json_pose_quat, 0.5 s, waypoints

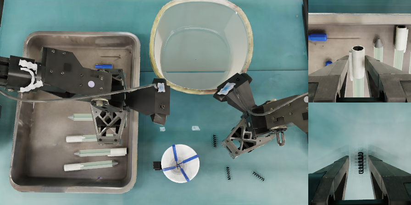R -25 -224 16, -1 0 -100, 59 -81 -1, 23. L 8 82 81, 0 -2 -100, -100 2 0, 17. Camera -157 -4 812, 26 0 -97, 1 -100 0
{"right": {"position": [-0.025, -0.224, 0.016], "rotation": [0.002, -0.950, -0.311, 0.004], "gripper": 0.023}, "left": {"position": [0.008, 0.082, 0.081], "rotation": [0.007, 0.700, -0.714, 0.009], "gripper": 0.017}}

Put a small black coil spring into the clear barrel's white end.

{"right": {"position": [-0.024, -0.224, 0.009], "rotation": [-0.001, -0.951, -0.309, 0.005], "gripper": 0.022}, "left": {"rotation": [0.007, 0.699, -0.715, 0.010], "gripper": 0.000}}
